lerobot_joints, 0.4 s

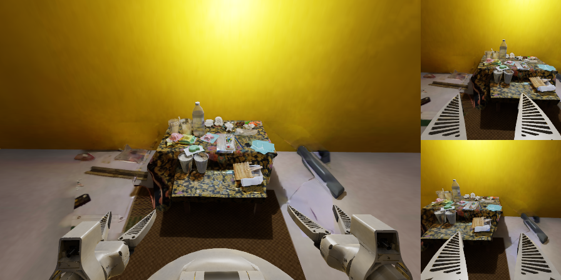R joints -127 4 8 -164 4 -17 6, 338 -266 220, 94 -2 -35, -2 -100 1, 119. L joints 129 -4 -7 -163 -6 16 -6, 330 255 210, 93 0 -37, 1 -100 2, 119. Base. Camera 37 24 656, 84 0 -54, 0 -100 -1
{"right_j1.pos": -127.2, "right_j2.pos": 4.4, "right_j3.pos": 8.2, "right_j4.pos": -163.7, "right_j5.pos": 4.5, "right_j6.pos": -17.0, "right_j7.pos": 5.8, "right_grip.pos": 99, "left_j1.pos": 128.8, "left_j2.pos": -3.9, "left_j3.pos": -7.4, "left_j4.pos": -163.1, "left_j5.pos": -5.8, "left_j6.pos": 16.0, "left_j7.pos": -5.9, "left_grip.pos": 99, "forward.pos": 0.0, "left.pos": 0.0, "turn_left.pos": 0.0}

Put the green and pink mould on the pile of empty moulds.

{"right_j1.pos": -127.2, "right_j2.pos": 4.4, "right_j3.pos": 8.2, "right_j4.pos": -163.7, "right_j5.pos": 4.5, "right_j6.pos": -17.0, "right_j7.pos": 5.8, "right_grip.pos": 99, "left_j1.pos": 128.8, "left_j2.pos": -3.9, "left_j3.pos": -7.4, "left_j4.pos": -163.1, "left_j5.pos": -5.8, "left_j6.pos": 16.1, "left_j7.pos": -5.9, "left_grip.pos": 100, "forward.pos": 19.6, "left.pos": 0.2, "turn_left.pos": -0.1}
